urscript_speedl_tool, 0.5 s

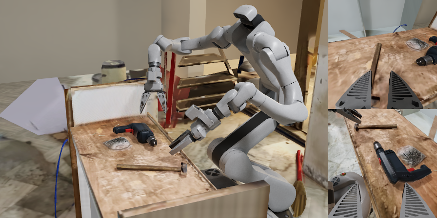R -58 714 1910, -2 85 -53, -100 3 9, 119. L 39 737 1515, -75 66 1, 0 -1 100, 50. Camera 828, 0 34 94, 100 0 0

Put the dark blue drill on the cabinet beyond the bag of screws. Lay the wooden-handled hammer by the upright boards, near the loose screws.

speedl(in_tool([0.072, 0.042, 0.063, 0.26, -0.28, -0.48]), a=5) # right
rq_move(3) # right
speedl(in_tool([0.022, -0.036, 0.067, -0.09, -0.11, 0.09]), a=5) # left
rq_move(148) # left
